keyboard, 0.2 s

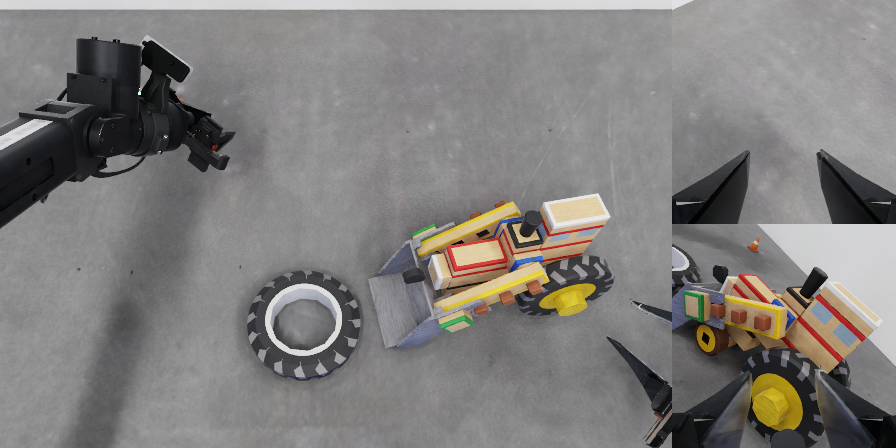R 303 568 222, -64 25 72, 54 -52 66, 39. L -148 593 499, 50 65 57, 75 0 -66, 42. Camera 716, 1 86 51, 100 -1 0

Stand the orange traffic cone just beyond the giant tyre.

R> x1 L> a23 f9 w16 q3
